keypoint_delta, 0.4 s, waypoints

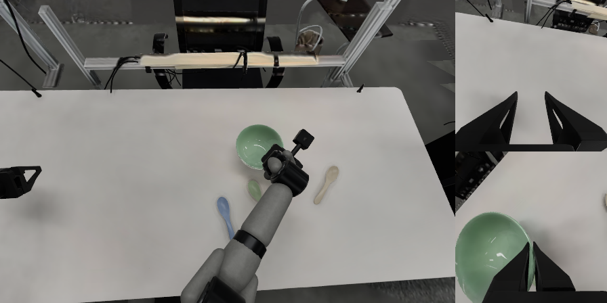R 187 677 271, 14 83 55, 79 24 -57, 7. L -508 607 193, 10 73 67, 99 -17 3, 49. Base. Camera 772, 3 92 39, 100 -4 0

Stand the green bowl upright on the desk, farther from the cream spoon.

R418501496486504495479500507 L500500500504499500495500500 B500500499
